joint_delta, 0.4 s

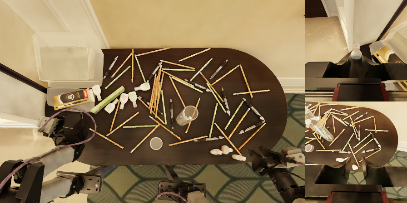R joints -76 95 74 -73 -64 -93, 202 -472 169, 87 24 -44, 27 -96 -1, 37. L joints -3 92 16 42 -75 -38, 253 375 51, 27 95 -15, 96 -26 7, 37. Camera 195 -85 822, 24 2 -97, 8 -100 0

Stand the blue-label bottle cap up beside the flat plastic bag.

R500500500500500500501 L499549507508502508463
